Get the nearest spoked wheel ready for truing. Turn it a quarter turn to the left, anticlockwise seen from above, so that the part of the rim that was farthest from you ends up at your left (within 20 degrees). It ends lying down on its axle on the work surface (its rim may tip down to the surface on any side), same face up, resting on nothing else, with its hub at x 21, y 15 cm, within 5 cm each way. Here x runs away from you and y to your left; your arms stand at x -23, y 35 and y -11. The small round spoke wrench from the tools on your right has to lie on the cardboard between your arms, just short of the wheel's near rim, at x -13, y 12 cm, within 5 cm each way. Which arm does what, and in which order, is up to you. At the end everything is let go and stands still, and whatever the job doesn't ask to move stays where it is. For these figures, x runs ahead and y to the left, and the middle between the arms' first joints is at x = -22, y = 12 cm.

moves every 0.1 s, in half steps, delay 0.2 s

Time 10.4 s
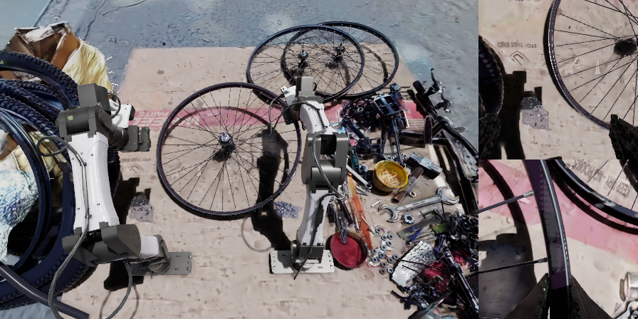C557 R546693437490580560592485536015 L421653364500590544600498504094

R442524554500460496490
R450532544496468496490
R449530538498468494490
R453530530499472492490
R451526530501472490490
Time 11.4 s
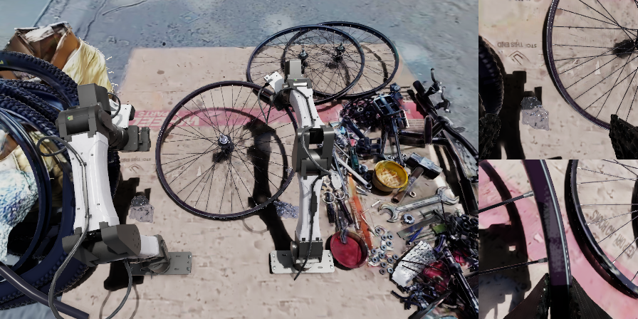C557 R534689450480578559578476558015 L421653364500590544600498504094

R458516525507470492490
R458512523509470493490
R456504521509468493490
R458506519509470493490
R463506517508472495490
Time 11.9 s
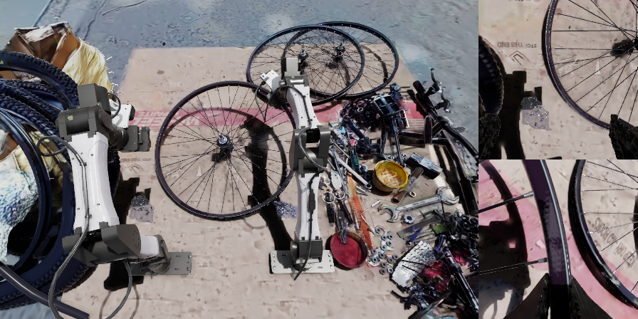C557 R531689451479579558576475560015 L421653364500590544600498504094

R465508515508472495490
R467508515508472495490
R467508515508472495490
R467508515508472495490
R471508514508474495490
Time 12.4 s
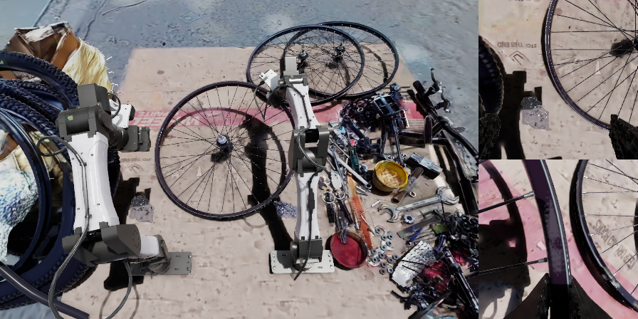C557 R530688452478579558575475562015 L421653364500590544600498504094

R475508510508476495490
R481506507506480494490
R490506505505484492490
R498506502505488492490
R504504500503492492490
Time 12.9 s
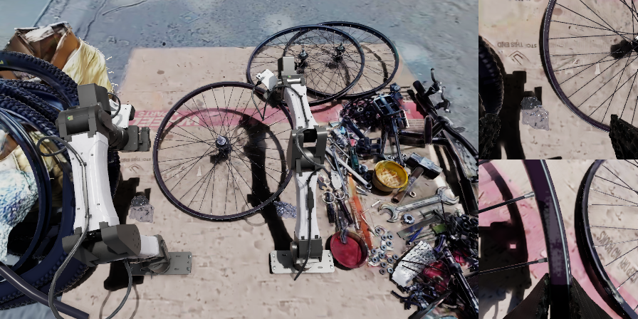C557 R526689453473577558570475566015 L421653364500590544600498504094

R508504499501494492490
R510504499501496492490
R510504499501498492490
R510504499501498492490
R510506499500498494490
